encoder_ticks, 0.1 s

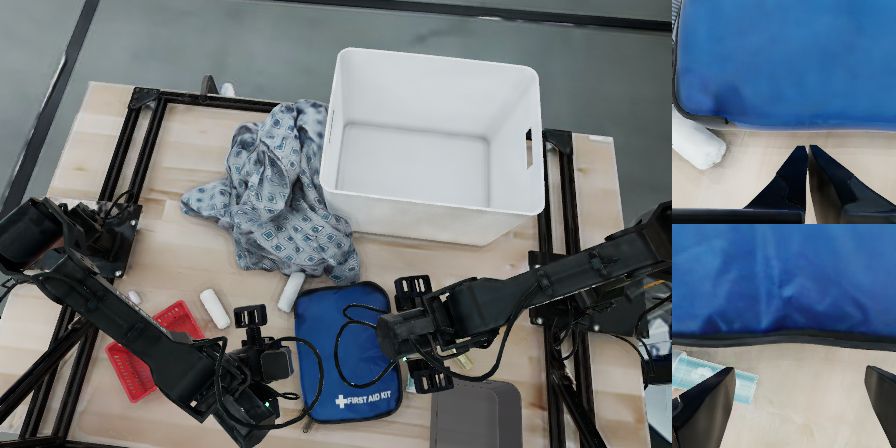R joints 24 97 58 -39 2 7, -119 -149 67, -5 21 -98, 97 26 1, 64. L joints -33 118 78 -38 -33 -42, -163 63 60, 36 -46 -81, -93 -25 -27, 1. Camera -230 -25 873, 36 3 -93, 11 -99 2
2324,3151,2707,1607,2068,2127,64,1672,3394,2941,1621,1671,1569,1

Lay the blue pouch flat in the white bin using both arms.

2325,3163,2686,1639,2068,2129,64,1672,3415,2933,1644,1672,1569,0
